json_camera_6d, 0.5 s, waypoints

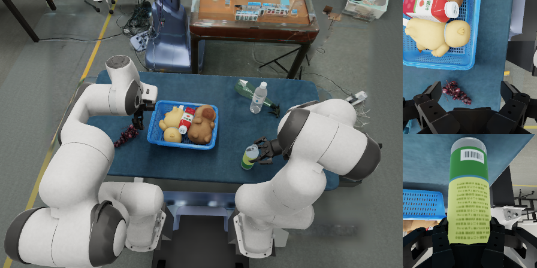R 233 98 1090, -86 32 40, 10 87 -48, 47. L -244 -65 974, 1 46 89, -3 89 -46, 85. Camera 1136, 0 -48 -88
{"right": {"position": [0.233, 0.098, 1.090], "rotation": [0.500, 0.372, 0.782, 0.102, 0.871, -0.480], "gripper": 0.047}, "left": {"position": [-0.244, -0.065, 0.974], "rotation": [1.000, 0.024, -0.019, -0.030, 0.888, -0.459], "gripper": 0.085}}

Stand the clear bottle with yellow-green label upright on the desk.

{"right": {"position": [0.232, 0.102, 1.098], "rotation": [0.500, 0.373, 0.782, 0.100, 0.872, -0.480], "gripper": 0.015}, "left": {"position": [-0.244, -0.065, 0.974], "rotation": [1.000, 0.024, -0.019, -0.030, 0.888, -0.459], "gripper": 0.082}}
